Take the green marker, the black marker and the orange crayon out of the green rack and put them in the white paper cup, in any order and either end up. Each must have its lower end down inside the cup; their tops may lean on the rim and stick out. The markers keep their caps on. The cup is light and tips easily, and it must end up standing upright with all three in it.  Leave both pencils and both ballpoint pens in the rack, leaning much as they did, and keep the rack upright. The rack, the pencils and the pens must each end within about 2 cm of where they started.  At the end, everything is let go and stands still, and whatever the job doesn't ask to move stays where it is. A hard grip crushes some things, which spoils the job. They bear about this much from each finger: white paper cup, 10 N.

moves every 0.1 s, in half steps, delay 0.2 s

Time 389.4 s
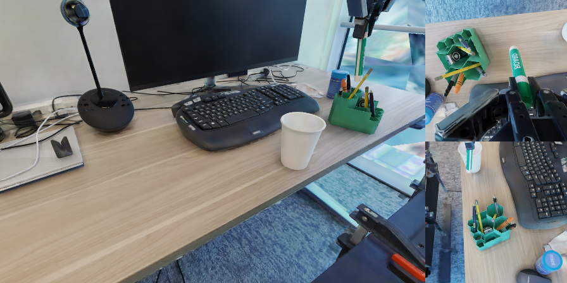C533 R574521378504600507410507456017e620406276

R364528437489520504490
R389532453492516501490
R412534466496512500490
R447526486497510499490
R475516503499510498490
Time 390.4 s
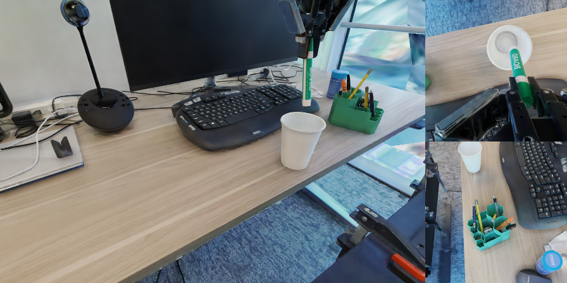C533 R543527361500600497407499464017e613409280

R504504509
R500504506
hold
hold
hold
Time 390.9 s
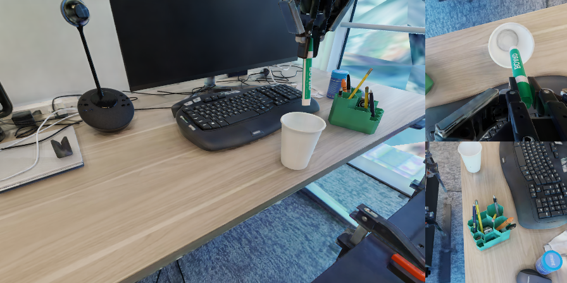C533 R543527362500600497405499467017e613409281

hold
hold
R503500503
hold
hold
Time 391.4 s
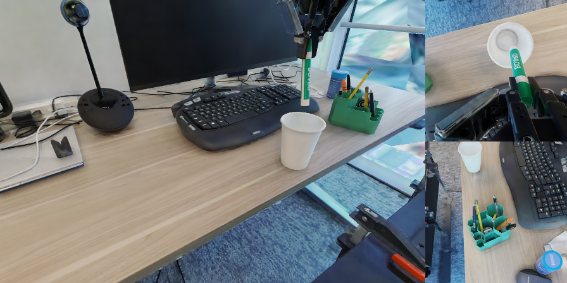C533 R543527362500600498406499467017e612409281

hold
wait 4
R497512510499500498490
R493526522497500497490
R493554516
R493576509
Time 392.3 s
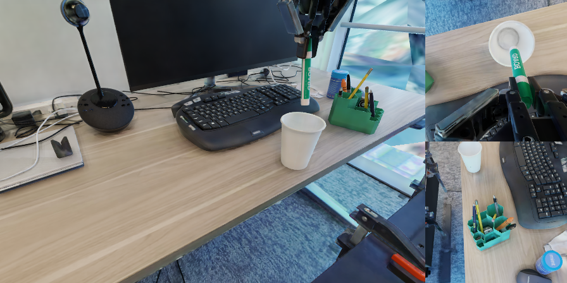C533 R543528363501600498406500467017e612410282

R496592500
R497596493
R499570492
R503560490
R503550490
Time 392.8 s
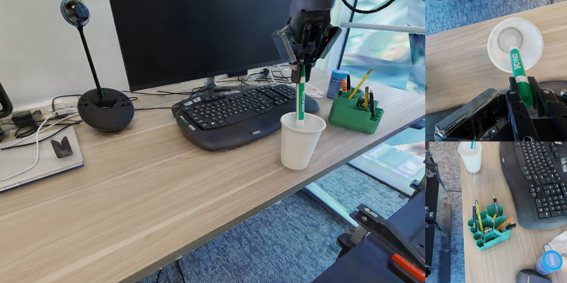C533 R543543363502600497406500467017e609414288

R505548490
R505538492
R505534492
R504530494
R504526494
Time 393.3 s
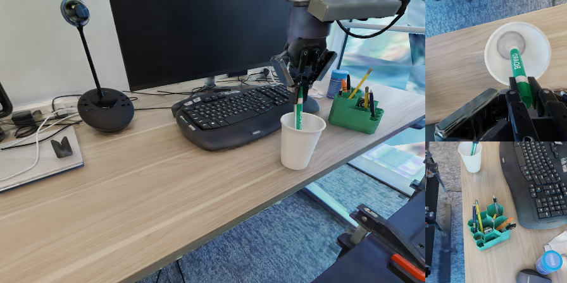C533 R543550362502600497406500467017e608417292

R504524494
R504524494
R504522494
R504522494
R502518495
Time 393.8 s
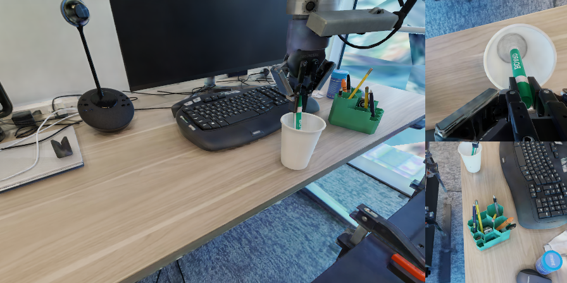C533 R543555362501600497406500467017e607418294

R502512495
R503506497
R503504497
R503502497
R503502497
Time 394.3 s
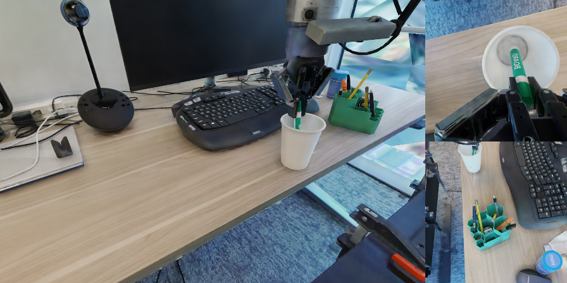C533 R543557361501600497406500467017e606419295

R503502497
hold
hold
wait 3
R500498500500500500518
R500498500500500500518
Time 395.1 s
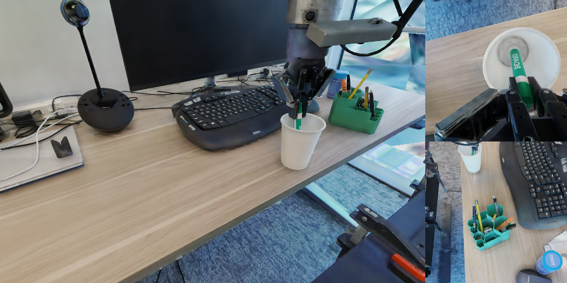C533 R544558361502600497406500467017e606419295

R500498500500500500518
R500498500500500500510
hold
hold
hold
